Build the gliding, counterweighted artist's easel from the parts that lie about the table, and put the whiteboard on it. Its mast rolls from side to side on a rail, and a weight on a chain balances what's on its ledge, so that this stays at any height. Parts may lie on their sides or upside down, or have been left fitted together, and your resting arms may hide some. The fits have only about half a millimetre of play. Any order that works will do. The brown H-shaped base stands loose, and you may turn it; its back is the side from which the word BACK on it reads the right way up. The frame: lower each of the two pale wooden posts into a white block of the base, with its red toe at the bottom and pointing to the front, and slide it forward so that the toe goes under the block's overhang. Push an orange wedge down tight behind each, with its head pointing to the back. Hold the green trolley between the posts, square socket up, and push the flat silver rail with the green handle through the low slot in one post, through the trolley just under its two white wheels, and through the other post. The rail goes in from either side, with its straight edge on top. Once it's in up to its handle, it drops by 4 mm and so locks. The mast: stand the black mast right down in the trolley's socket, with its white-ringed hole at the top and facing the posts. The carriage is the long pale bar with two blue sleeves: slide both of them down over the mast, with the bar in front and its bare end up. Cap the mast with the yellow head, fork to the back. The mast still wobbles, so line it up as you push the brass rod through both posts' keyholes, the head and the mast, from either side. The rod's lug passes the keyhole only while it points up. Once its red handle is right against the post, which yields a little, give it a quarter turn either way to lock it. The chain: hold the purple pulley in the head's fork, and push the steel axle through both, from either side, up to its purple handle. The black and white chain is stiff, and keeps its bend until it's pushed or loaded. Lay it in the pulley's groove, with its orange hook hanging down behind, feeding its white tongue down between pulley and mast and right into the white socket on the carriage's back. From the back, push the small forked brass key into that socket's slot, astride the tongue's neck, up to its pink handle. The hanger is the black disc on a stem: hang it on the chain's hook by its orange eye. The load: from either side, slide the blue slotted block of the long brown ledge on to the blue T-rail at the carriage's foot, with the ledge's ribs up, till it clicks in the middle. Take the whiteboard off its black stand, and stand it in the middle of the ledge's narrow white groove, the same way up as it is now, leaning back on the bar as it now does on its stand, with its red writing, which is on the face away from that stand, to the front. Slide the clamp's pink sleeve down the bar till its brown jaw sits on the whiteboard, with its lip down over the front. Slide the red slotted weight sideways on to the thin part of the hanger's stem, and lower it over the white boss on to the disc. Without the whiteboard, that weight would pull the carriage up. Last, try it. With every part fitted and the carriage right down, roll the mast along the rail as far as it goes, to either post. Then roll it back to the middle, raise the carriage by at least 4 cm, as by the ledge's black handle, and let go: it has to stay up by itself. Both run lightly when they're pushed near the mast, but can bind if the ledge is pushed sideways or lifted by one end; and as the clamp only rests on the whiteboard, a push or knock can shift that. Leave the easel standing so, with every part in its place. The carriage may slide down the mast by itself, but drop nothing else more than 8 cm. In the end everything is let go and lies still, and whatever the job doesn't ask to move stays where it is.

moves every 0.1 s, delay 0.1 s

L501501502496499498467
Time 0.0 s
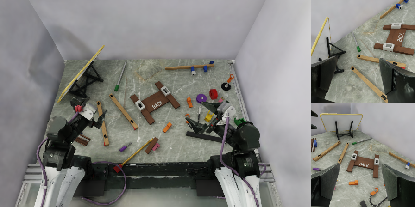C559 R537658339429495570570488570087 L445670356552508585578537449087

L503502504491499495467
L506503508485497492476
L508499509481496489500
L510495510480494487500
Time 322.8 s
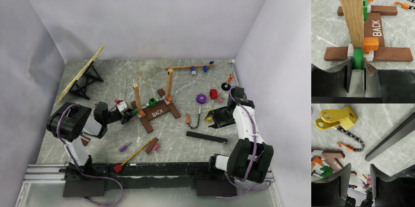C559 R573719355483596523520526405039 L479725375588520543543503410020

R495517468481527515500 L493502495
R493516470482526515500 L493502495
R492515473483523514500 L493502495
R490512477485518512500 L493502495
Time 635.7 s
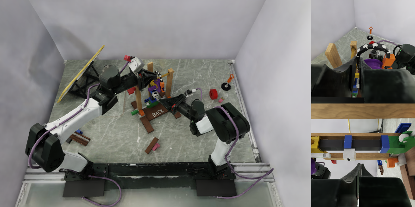C559 R509700381422498563498600502000 L505653382589498545545501411008

hold
R501501499
hold
hold
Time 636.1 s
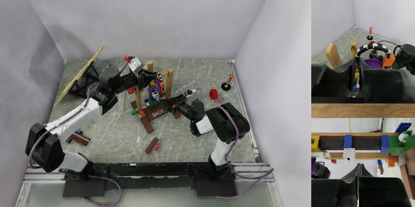C559 R509700381422498563499600502000 L505653382589498545545501411008

hold
R498500502
R496500504
R494500505
R492500506
R492497509
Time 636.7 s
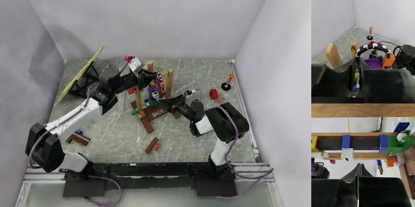C559 R508702380422499563499600501000 L505653382589498545545501411008

R492495510
R492493512
R491494511
R491496511
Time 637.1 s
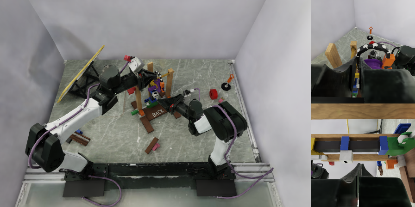C559 R506701382422498563499600502000 L505653382589498545545501411008

R492495510
R493494510
R495492508
R496490507
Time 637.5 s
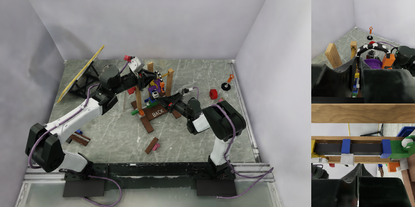C559 R505701384422498563499600502000 L505653382589498545545501411008

R497489505
R497485504
R497480504
R497478504
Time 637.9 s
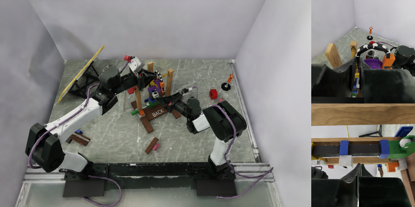C559 R505700384422500563500600500000 L505653382589498545545501411008

R497479504
R497480504
R497481504
R497481504
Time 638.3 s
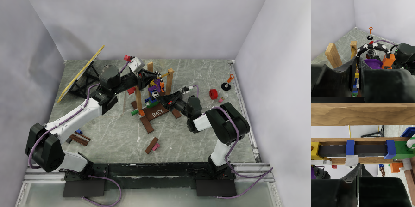C559 R505698384422500563500600500000 L505653382589498545545501411008

R497479504
R497477504503499502500
R497477504503499502500
R497477504504499502500
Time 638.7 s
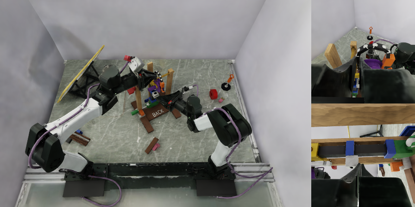C559 R504698384422502563501600498000 L505653382589498545545501411008

R497477503504499503500
R497477503505499503500
R497477503505499503500
R497477503505500503500
